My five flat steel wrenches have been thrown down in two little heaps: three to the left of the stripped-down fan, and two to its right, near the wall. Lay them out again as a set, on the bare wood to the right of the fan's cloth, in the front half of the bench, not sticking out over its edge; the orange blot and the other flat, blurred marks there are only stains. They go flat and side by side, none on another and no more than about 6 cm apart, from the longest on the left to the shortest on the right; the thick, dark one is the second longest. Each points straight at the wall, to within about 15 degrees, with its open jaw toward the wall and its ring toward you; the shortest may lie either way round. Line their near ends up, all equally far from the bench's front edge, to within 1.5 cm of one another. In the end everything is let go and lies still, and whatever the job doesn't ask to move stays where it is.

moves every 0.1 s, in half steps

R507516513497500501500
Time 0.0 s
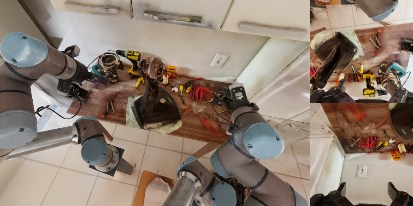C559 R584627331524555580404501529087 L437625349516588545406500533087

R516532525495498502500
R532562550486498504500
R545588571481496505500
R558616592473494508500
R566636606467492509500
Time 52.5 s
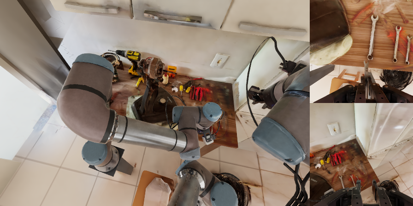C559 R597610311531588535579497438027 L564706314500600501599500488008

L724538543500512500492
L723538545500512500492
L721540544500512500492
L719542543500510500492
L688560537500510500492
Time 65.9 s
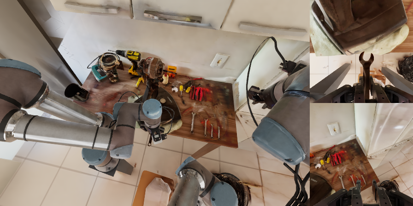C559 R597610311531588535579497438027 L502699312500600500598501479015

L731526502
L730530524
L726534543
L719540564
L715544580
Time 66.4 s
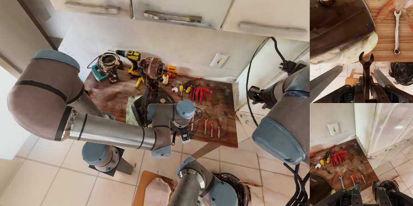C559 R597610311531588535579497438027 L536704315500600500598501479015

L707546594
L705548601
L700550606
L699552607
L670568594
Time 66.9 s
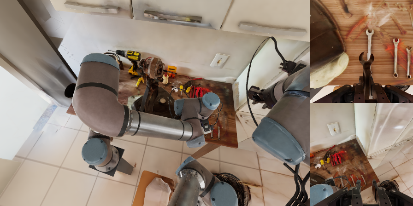C559 R597610311531588535579497438027 L567711330500600500598500479015

L641584580
L598592555
L564592536
L537580521
L521568512
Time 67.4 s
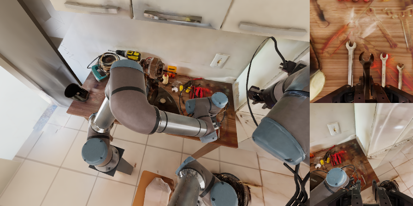C559 R597610311531588535579497438027 L581723338500600500598501479015

L510552506
L505542503
L503532502
L499526502
L499516502
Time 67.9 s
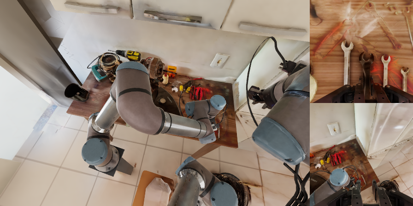C559 R597610311531588535579497438027 L582729338500600500598500479015

L499510502
L500506500
hold
hold
hold
hold
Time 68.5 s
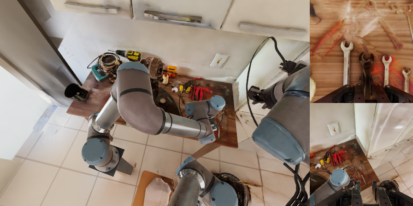C559 R597610311531588535579497438027 L582731338500600500598500479015

L500500500500502500516
L500500500500502500516
L500498500500502500516
L500500500500502500516
L500498500500500500509
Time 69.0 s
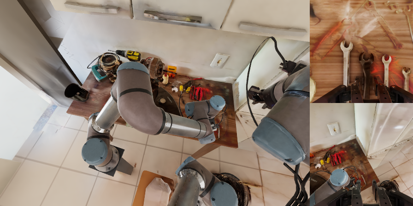C559 R597610311531588535579497438027 L582731338500600500598500478031

hold
hold
L500478500500500500515
L500458500500500500514
L499416490500500500514
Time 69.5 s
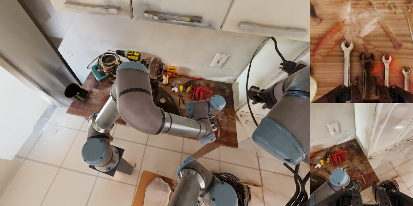C559 R597610311531588535579497438027 L582729338499600500598501478037

L497380480500500500514
L494358462
L489344446
L488356440
L488370440
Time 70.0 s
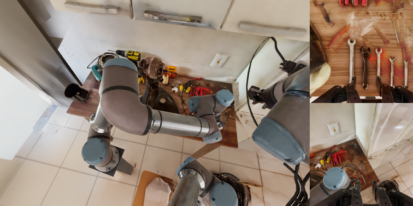C559 R597610311531588535579497438027 L580709333499600500598501478045

L490396448
L491414456
L494442469
L497462480
L500478488
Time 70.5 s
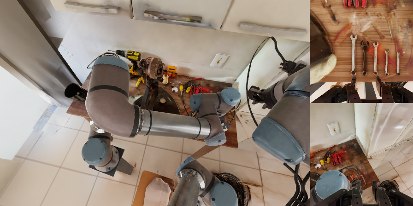C559 R597610311531588535579497438027 L579698327499600500598501478045

L501486494
L502492497
L501494498
hold
hold
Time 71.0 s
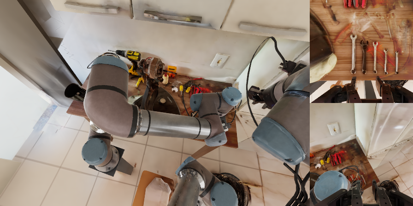C559 R597610311531588535579497438027 L579697326499600500598501478045

hold
hold
hold
hold
hold
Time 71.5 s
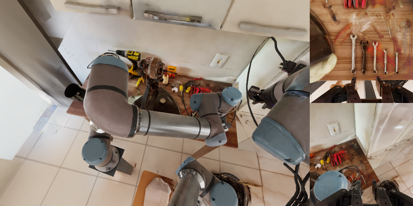C559 R597610311531588535579497438027 L579696326499600500598501478045

hold
hold
hold
hold
hold
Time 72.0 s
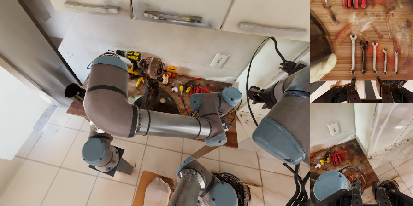C559 R597610311531588535579497438027 L579696326500600500598500478045

hold
hold
hold
hold
hold
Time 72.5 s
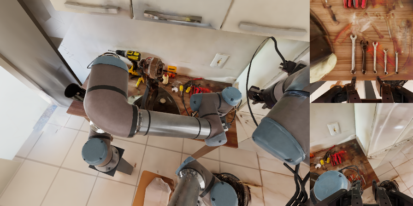C559 R597610311531588535579497438027 L579697326500600500598501478045

done
